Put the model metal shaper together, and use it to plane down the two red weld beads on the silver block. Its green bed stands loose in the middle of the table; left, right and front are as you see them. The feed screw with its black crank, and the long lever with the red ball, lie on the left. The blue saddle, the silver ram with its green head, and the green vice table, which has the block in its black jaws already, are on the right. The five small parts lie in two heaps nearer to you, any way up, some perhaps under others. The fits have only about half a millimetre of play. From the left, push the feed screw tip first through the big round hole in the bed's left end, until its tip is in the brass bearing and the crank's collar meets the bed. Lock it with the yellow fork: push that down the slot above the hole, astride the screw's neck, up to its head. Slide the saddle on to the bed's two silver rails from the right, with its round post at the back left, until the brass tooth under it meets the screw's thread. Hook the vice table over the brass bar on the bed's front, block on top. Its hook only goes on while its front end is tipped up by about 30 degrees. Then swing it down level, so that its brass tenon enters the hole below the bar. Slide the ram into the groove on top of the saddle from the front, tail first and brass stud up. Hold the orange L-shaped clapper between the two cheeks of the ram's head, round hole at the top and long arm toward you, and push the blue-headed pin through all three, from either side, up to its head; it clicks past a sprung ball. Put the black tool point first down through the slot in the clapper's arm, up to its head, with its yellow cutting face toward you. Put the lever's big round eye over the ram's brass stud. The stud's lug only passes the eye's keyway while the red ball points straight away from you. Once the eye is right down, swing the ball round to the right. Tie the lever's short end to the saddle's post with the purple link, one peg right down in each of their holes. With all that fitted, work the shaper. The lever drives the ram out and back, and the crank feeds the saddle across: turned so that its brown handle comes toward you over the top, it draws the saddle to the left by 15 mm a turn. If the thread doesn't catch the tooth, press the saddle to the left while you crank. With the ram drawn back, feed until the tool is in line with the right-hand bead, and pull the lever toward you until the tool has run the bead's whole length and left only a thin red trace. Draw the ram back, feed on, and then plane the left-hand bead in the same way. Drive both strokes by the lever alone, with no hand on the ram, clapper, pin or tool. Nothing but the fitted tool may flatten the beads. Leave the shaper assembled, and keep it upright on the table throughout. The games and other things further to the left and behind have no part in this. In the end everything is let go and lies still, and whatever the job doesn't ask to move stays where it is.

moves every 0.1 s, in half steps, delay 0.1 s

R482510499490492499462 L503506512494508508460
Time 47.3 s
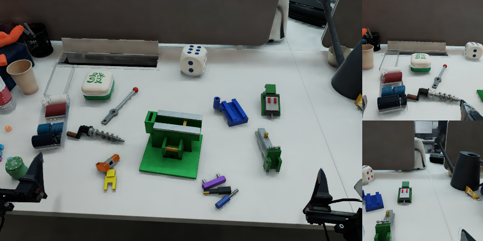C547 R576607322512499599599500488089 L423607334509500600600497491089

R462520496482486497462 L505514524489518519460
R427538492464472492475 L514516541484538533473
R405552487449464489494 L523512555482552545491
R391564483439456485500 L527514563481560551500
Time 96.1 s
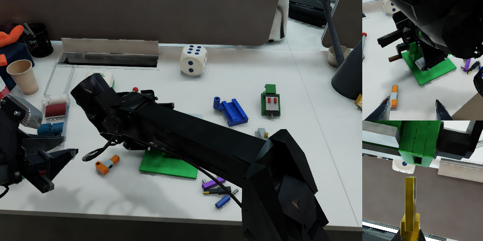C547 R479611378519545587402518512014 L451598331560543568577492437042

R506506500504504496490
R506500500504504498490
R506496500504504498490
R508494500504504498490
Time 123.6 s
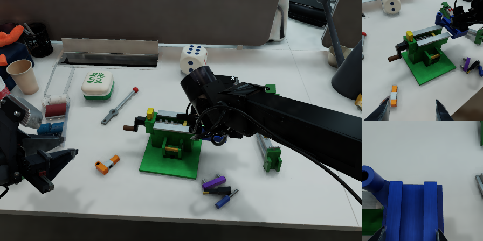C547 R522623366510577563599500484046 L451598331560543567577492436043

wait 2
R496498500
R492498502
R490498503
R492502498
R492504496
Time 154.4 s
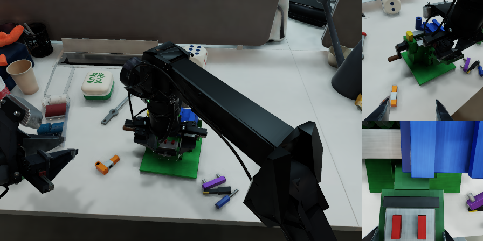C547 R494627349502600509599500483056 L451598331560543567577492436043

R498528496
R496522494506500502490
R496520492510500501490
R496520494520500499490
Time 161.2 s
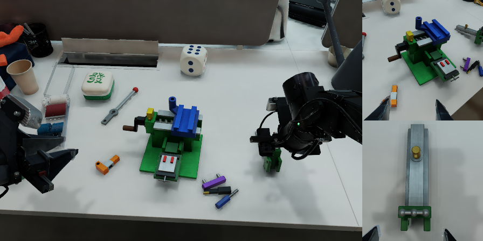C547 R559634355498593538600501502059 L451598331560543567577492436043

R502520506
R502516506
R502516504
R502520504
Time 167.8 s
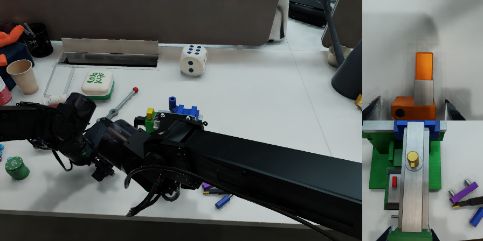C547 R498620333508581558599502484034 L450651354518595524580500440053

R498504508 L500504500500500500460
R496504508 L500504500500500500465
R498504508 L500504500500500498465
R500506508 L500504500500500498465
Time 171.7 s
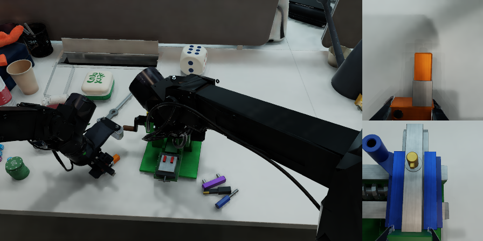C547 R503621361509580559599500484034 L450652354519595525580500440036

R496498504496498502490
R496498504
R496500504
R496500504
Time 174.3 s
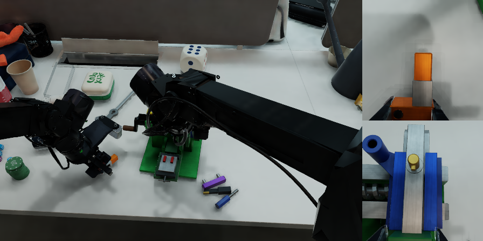C547 R503620362509581557599500485046 L450648352518596522579499439036

R529422471500502500500 L545426522564544495490
R553424483 L551424525574550494490
R568428489 L556416531578552494490
R547442484514488497485 L560412529580556492490
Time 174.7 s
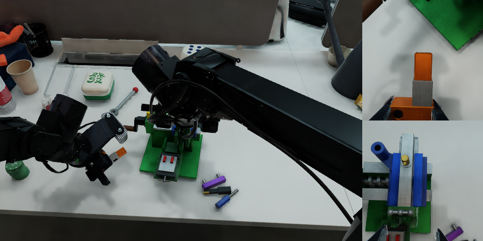C547 R506608356508582557599501485046 L456638352529585543562518424036

R519456475528476499485 L561408527580556492490
R480468467548460500491 L561408523582556492490
R462470466562450501500 L561404521582556490490
R450466464570446502500 L559400517582556490490
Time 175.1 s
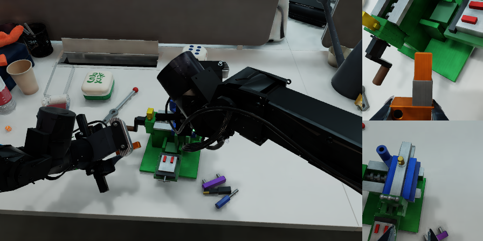C547 R511601349497570571600501502032 L467628353554559560532552421036

R450460466572446502500 L559398515582554490490
R457460472562456503500 L557402513582554490490
R463462476554462503500 L555404509582554490490
R471468483538472504500 L554402505584554490490
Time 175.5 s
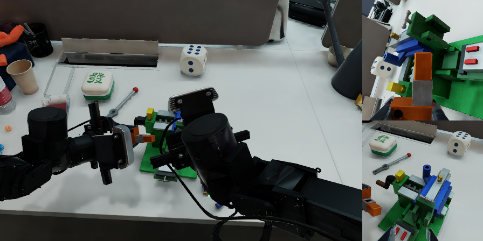C547 R503599341471540587594495534032 L477617355577531556510580441036

R479474487528480503500 L554398503584554490490
R488478495518490503500 L552400499584554490490
R494486498510494503500 L548406498580552490490
R496488500504498504500 L540420496570544490490
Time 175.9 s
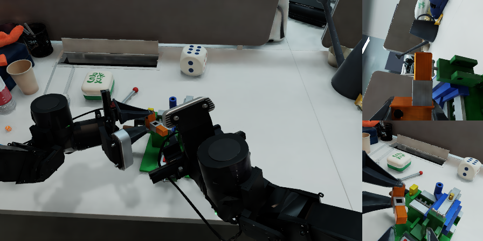C547 R500596339461527588590490543032 L487605355594506533501598478036

R498492500 L530430496560536493490
R498492500 L520444497546524494490
R498492500 L514454497536516494490
R498492500 L508464500524508495490
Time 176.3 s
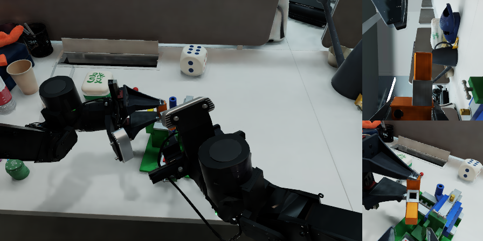C547 R500596339461527588590490543032 L493598355599497511503600505036

R500494500 L504470500516502495490
R500496500 L500472502512500495490
L500474502512500495490
L500474502510498496490
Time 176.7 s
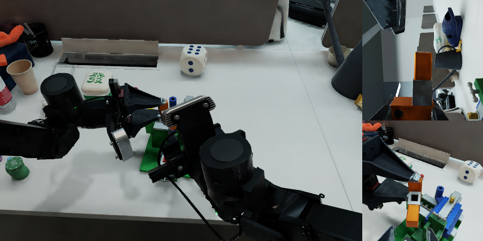C547 R500595339460525588590491543032 L494597354600496508503600509036

L500474504510498496490
L500478502508498498490
L500484502506498498490
L500492500
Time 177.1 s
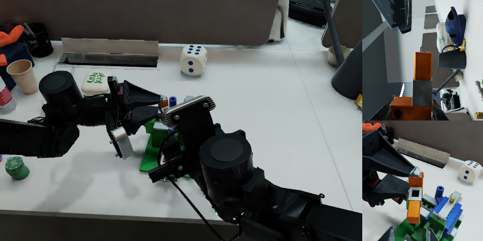C547 R500595339460525588590491543032 L494595355600495508504599512036

hold
hold
hold
R495504514
R489510525
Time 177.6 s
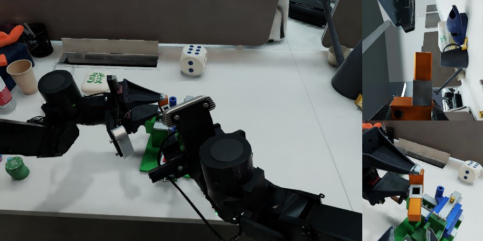C547 R500595339460525588590491543032 L494594355599494509505599513036

R487512529
R489508525
R493504516
R495502512
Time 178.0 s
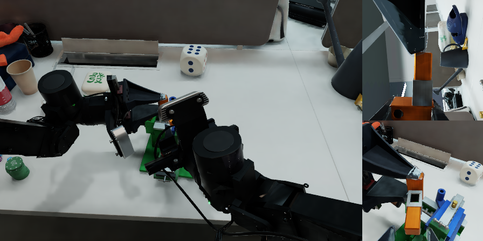C547 R498597344460526588590491543032 L494594355599494509505599514036

R495504512
R495504516
R493504516
R493504516
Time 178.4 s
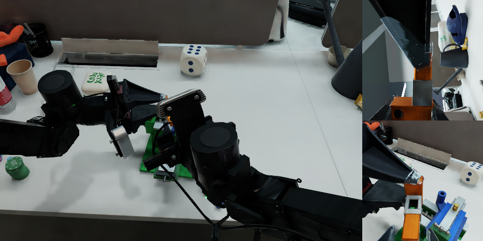C547 R497598346460526588590491543032 L494594355599494509505599513036

R495502510
R498502504500502500468
R500500502502502500468
R500500502500502500483
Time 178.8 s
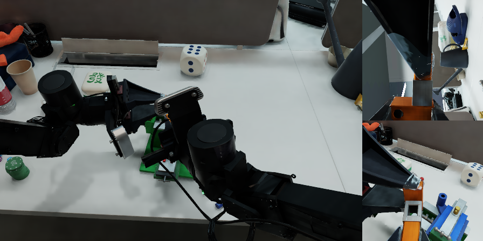C547 R496598348460525588590491543016 L494594355599494509505599514036

R502502502500502500487
R502502500500502500487
R502502500500500500487
hold
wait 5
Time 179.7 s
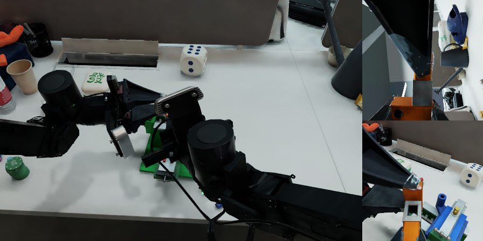C547 R496598348460525588590491543014 L494594355599494509505599514036

L500500500498500500516
L500500500498500500516
L500500500498500500514
hold
hold
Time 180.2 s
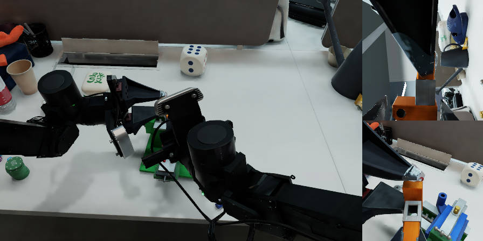C547 R496598347460525588590491543014 L494594355599494509505599513050

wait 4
L476502499
L454504496
L443504487496496500487
L449502477490490503487
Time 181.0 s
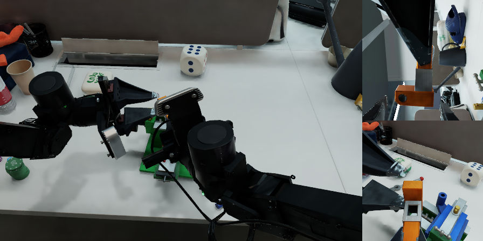C547 R496598347460525588590491543014 L488595354599494510505599512048

R524500491494504500490 L474502455470478504492
R549504482488508499490 L491506444450466505500
R596512463478514497490 L507514444436456507500
R628524450470516496490 L512524451430452510500
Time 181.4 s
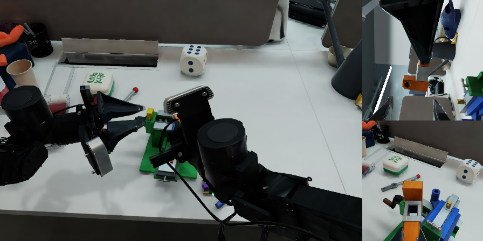C547 R503597345463529588591492541014 L484593344597500525502600492038

R643528443464518496490 L516538459428450510500
R643534441460518496490 L516548463426448510500
R639538439460518494490 L520556469426448510500
R635538439460516494490 L523558475426448510500
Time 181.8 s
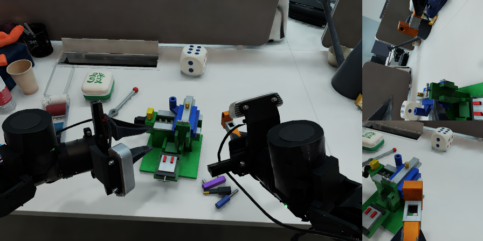C547 R530598335474545585595498530014 L488599334585522547504588452038

R609534446466512496490 L529560481428448510500
R586526456472508495490 L535562484430448508500
R555518469480502497490 L543572486430448508500
R537514478486502497490 L549576487430446508500
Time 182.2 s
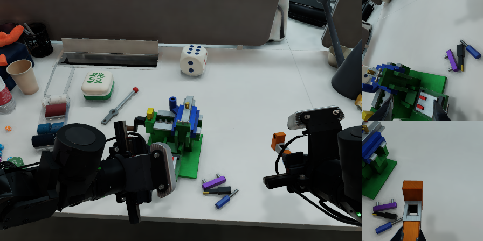C547 R551602327483561577598502520014 L495610329567551555518560422038

R515510489492500498490 L560582489432448507500
R504506496 L566588491432448507500
R500504498 L568588495436452507500
L568586495440454507500
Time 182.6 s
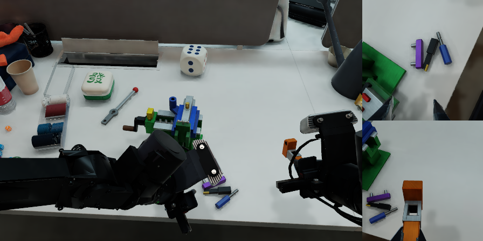C547 R554603325484564575598502519014 L507625327547576545542526413038

R500504500 L558572495452464506500
R500504500 L548558494462472504500
L532540494474482503500
L524530497480488503500
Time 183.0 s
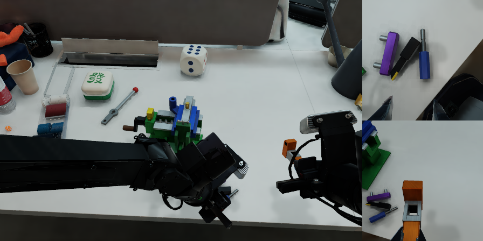C547 R554603325484565575598502519014 L518638326535588531560504420038

L512516497490494503500
L504508498
hold
hold
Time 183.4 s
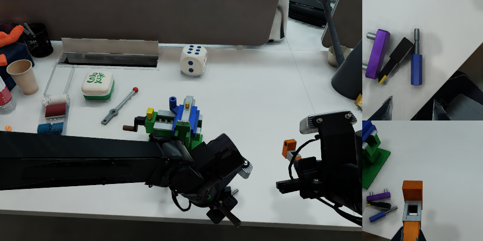C547 R554603325484565574598502519014 L520640326533591526563499423038

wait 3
L508520508
L513532511500498500500
L515538513
L513528513
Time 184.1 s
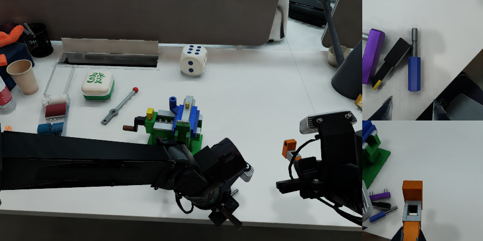C547 R554603325484565574598502519014 L521645326532591526563500423038

L509514512
L509510512
L508510510
L508514510
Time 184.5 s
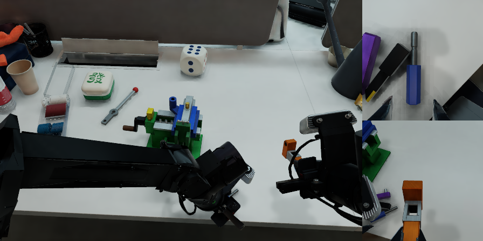C547 R554603325484565574598502519014 L523648327532591526564500423038

L508512510
L508512510
L506512510
L506508508
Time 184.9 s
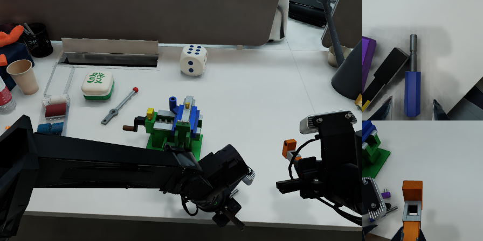C547 R554603325484565574598502519014 L524651328532591526564500423038

L504502506500500498462
L504500506500500498462
L502500504500500498477
L502500504500500498487
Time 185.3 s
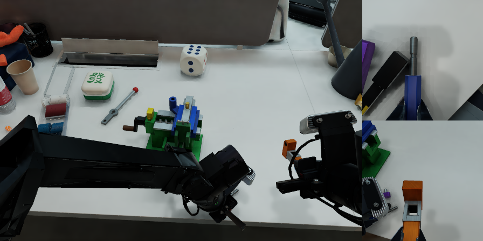C547 R554603325484565574598502519014 L524652329532591526564499423014

L502500504500500498487
L500500504500500498487
hold
hold
hold
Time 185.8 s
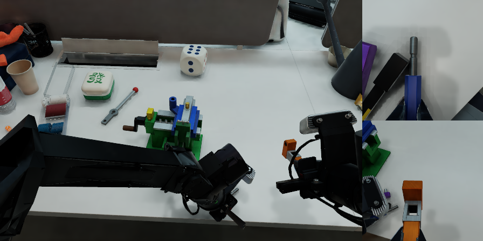C547 R554603325484565574598502519014 L524652329533591526564499423014

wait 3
L500478500
L498456500
L482436501500504500490
L468428504502510498490
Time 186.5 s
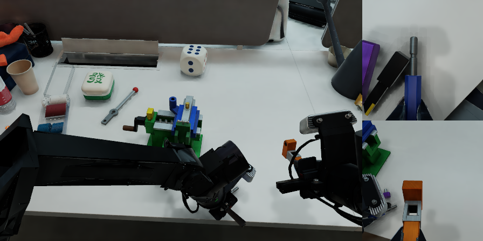C547 R554603325484565574598502519014 L524648329533591526564499423014

R478510505504502500490 L428426506502520498490
R456520510508504502490 L396428505502530500490
R423538522516510503490 L380424512502540500490
R401548531522518503490 L379426518504546498490
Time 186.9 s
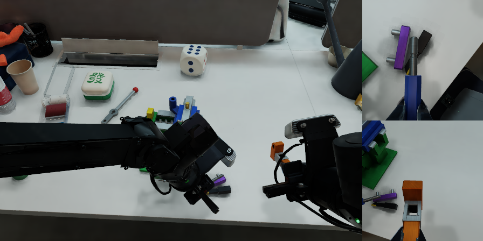C547 R547606325483563576598501522014 L509634331538590522554498416014

R388550536526522505490 L381436528502556498490
R388546536530524508490 L384446540502564498490
R386542538533524510490 L403470565502568498490
R386542536533524510490 L420486584504570496490
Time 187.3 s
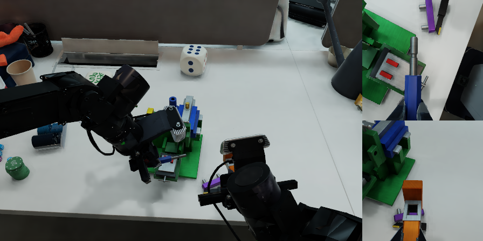C547 R524619330489553584599497515014 L487622341545589510525498403014

R399534531529522511490 L450510581502560496490
R411522528527520511490 L467518568500548496490
R437514527522516509490 L490514547498536494490
R455512526518512507490 L498510534498528494490
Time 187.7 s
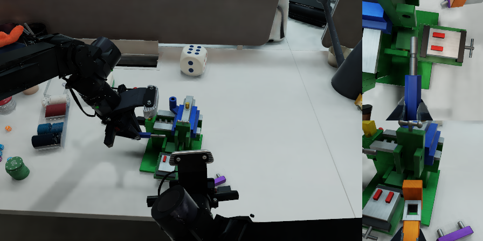C547 R504628335496541591600498506014 L477623358548588497494500400014

R484502531512510503490 L517502511498518496490
R500494534508508502490 L530498496496510496490
R510492532504506500490 L533496488496504496490
R507496522 L527496489
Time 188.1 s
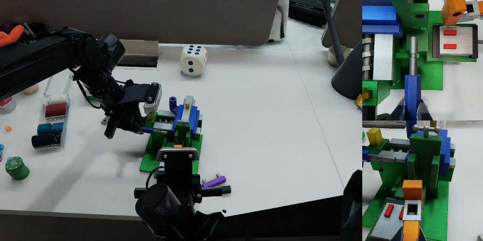C547 R500629341499535594600501501014 L479625362548587493484501401014

R503500510 L516496493
L510498496
L508498496
R504498500 L508498496
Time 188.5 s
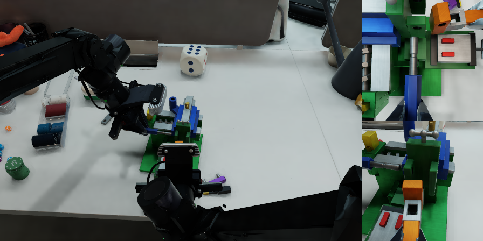C547 R500629343499535594600501501014 L481625361548587493484501401014

R504498500 L506496494
L506496494
L506496494
L504498496
hold
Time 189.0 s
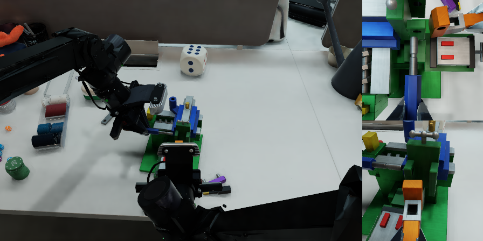C547 R500629343499535594600501501014 L481624361549587492484500401014

hold
hold
hold
hold
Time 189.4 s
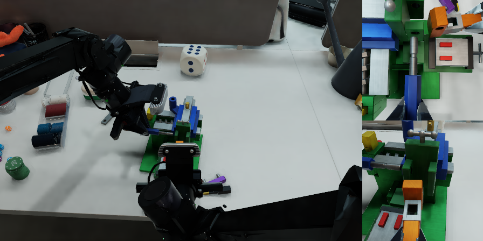C547 R501629343499535594600500500014 L482624361549587491484500401014

hold
R500498502
R500496502
R500496504
R500496504
R500498506
R498498506
R498498506
